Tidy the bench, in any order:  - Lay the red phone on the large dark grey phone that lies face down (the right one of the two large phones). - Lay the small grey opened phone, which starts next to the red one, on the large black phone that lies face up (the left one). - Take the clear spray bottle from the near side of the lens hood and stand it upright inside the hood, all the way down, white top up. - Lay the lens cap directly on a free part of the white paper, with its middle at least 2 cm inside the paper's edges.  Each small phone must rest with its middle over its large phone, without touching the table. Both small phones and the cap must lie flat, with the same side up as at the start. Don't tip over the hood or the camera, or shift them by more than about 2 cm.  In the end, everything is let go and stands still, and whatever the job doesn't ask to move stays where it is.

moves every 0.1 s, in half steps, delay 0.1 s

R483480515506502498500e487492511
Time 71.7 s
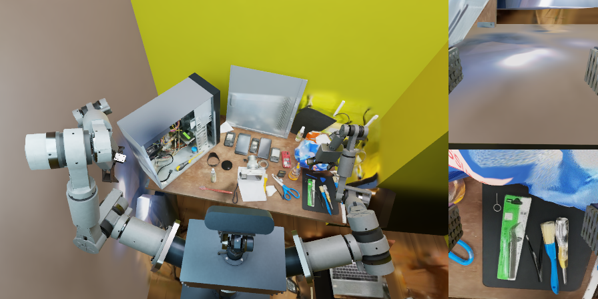C557 R619777398502600500600498494081e626746351 L396716362500600500491500400081e434596314

R441428553524504493500e456472542
R396368585544506492500e421448568
R370330588556508495500e400430575
R377330568556508501500e405428566
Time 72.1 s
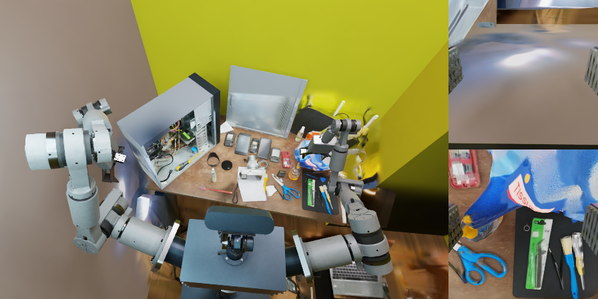C557 R605759409507598520599496486081e617740359 L396716362500600500491500400081e434596314

R414380540540504504500e436446541
R463448516516500501500e475476517
R492486506
R498496504
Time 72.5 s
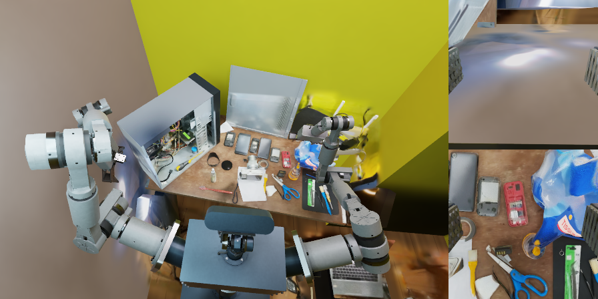C557 R591739416507591540598501482081e605731367 L396716362500600500491500400081e434596314

R500498504
R500498504
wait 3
R498506506e498504498
R493522520500502500500e496514490
R484548535e493528482
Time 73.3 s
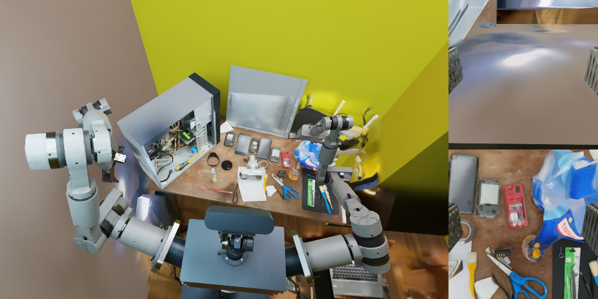C557 R591740418507591541598500482081e605732366 L396716362500600500491500400081e434596314

R478574547498504500500e489540471
R472598551498506500500e486546465
R464616550e486550459
R460628544498502500500e484550455
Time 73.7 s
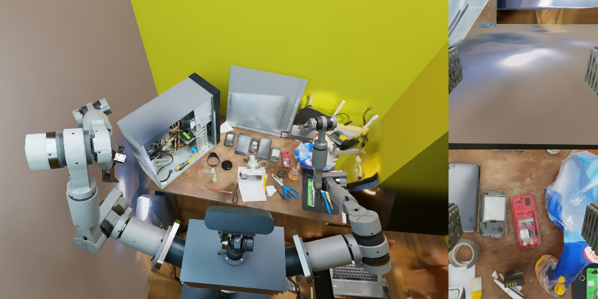C557 R585759430509591542598500479081e602741359 L396716362500600500491500400081e434596314

R460632534e484546455
R459628522498502500500e484542457
R463612510e486534463
R470588503e489524471
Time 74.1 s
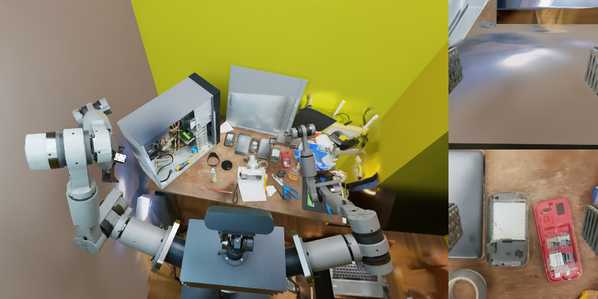C557 R578782436509591541597500477081e600749352 L396716362500600500491500400081e434596314

R482554501e495514484
R492522500e498506494
R498504500
hold
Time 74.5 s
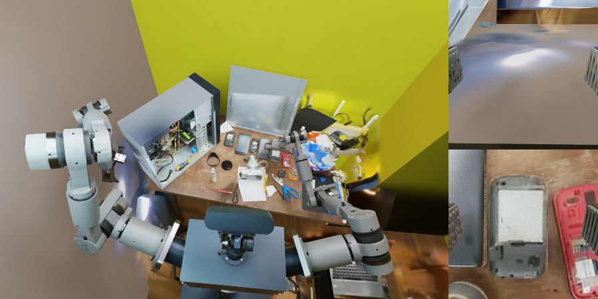C557 R575792436510591540597500477081e598752348 L396716362500600500491500400081e434596314

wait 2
R498510498500500500494
R496520498500500500494
R496524496500500500491
R498516498
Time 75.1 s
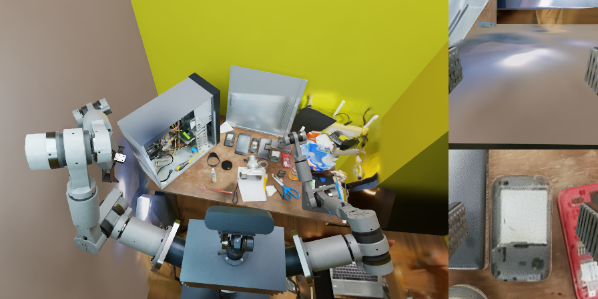C557 R574794437509591541597500477074e599753348 L396716362500600500491500400081e434596314

R498514498e518498503
R500516500e520498503
R504516500
R500510500
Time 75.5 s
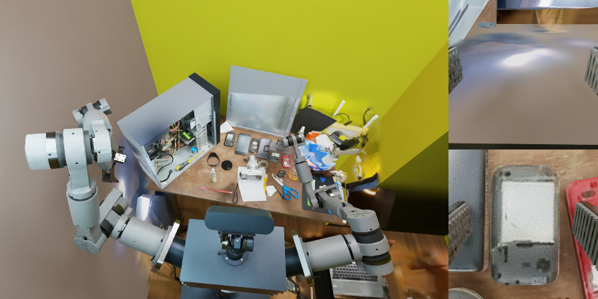C557 R573797436509591541597500477071e600753347 L396716362500600500491500400081e434596314

R500506500500500500494
R500504500500500500494
R502502500500500500489
R500500500500500500489e510496504
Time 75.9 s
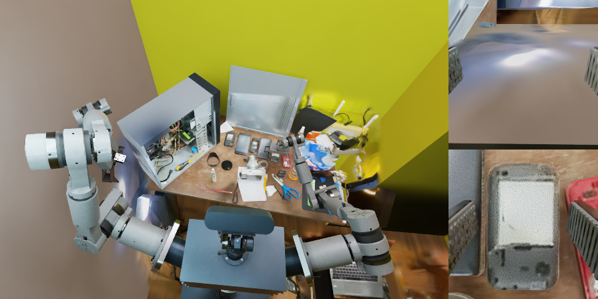C557 R573798436509591541597500477064e601754347 L396716362500600500491500400081e434596314

R500500500500500500489e510496504
R502500500500500500489
R500502500500500500489
R500500500500500500494
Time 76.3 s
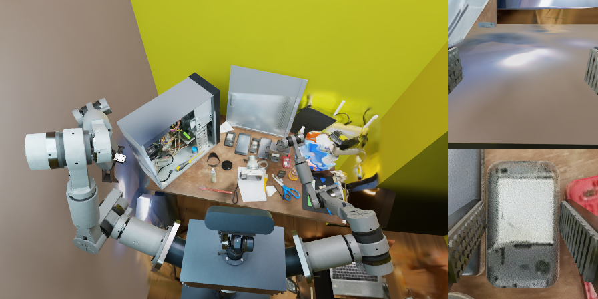C557 R573798436509591541597500477054e602753347 L396716362500600500491500400081e434596314

R500500500500500500494
R500488500500500500494
R500476500500500500504
R500472500
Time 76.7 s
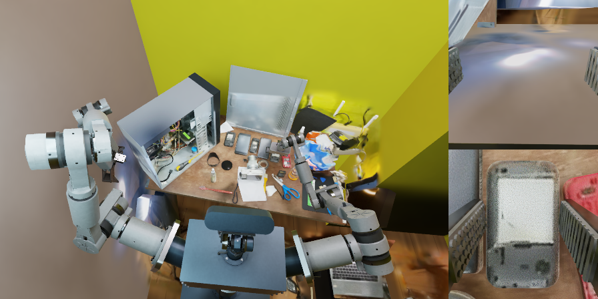C557 R574798436510591540597500477054e602753347 L396716362500600500491500400081e434596314

R500470502
R500480502
R500492502
hold
